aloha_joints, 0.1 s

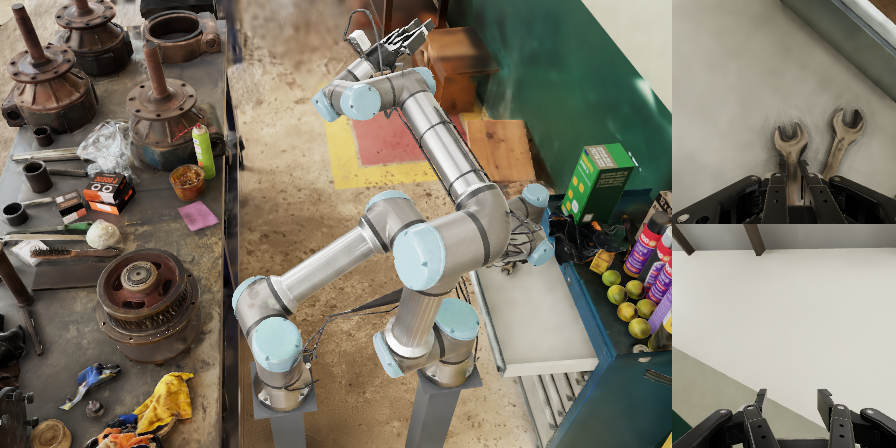R joints 105 -97 84 -50 155 -88, 485 -206 1403, 42 -83 37, -87 -25 43, 56. L joints 16 -22 43 -111 -90 -20, 368 -565 592, 0 0 -100, 81 59 0, 15. Camera -790 202 2138, 67 -10 -73, -15 -99 0
[0.283, -0.388, 0.754, -1.932, -1.572, -0.345, 0.17, 1.831, -1.694, 1.466, -0.867, 2.704, -1.533, 0.64]

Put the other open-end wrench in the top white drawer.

[0.282, -0.385, 0.756, -1.938, -1.572, -0.346, 0.00, 1.831, -1.694, 1.466, -0.867, 2.704, -1.533, 0.64]
